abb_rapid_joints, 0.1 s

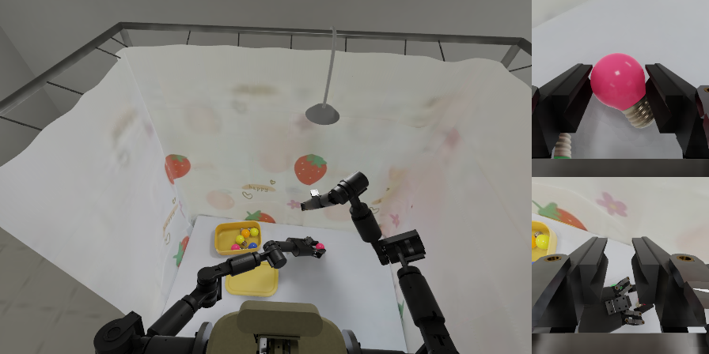R joints -11 89 58 -77 34 114 25, 575 -132 324, 49 13 -86, 26 -97 0, 20. L joints 26 116 3 -33 -77 23 -4, 534 -214 42, 34 -72 -60, -83 -53 17, 42. Camera -85 19 1225, 67 4 -74, 5 -100 0
T_ROB_R: MoveAbsJ [-11.4,89.4,58.4,-77.1,33.8,113.8,25.5], vmax, fine, tool0;
T_ROB_R: g_MoveTo 19.6;
T_ROB_L: MoveAbsJ [25.6,115.8,2.8,-32.7,-77.2,22.9,-3.6], vmax, fine, tool0;
T_ROB_L: g_MoveTo 42.3;

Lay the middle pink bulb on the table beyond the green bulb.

T_ROB_R: MoveAbsJ [-11.7,89.3,58.3,-77.3,33.9,113.7,25.5], vmax, fine, tool0;
T_ROB_R: g_MoveTo 21.3;
T_ROB_L: MoveAbsJ [25.7,115.0,3.6,-33.6,-75.6,22.6,-6.4], vmax, fine, tool0;
T_ROB_L: g_MoveTo 38.7;
